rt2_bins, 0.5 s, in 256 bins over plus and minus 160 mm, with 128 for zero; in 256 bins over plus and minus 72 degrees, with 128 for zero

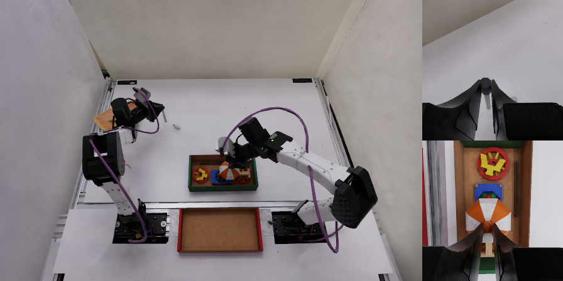R 195 -43 119, 0 70 -72, 100 1 2, 14. L 475 253 132, 74 -66 -11, -66 -75 1, 15. Camera -181 18 937, 51 1 -86, 0 -100 -1

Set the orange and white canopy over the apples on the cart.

0 132 144 108 127 128 127 255 128 128 128 128 128 128 255
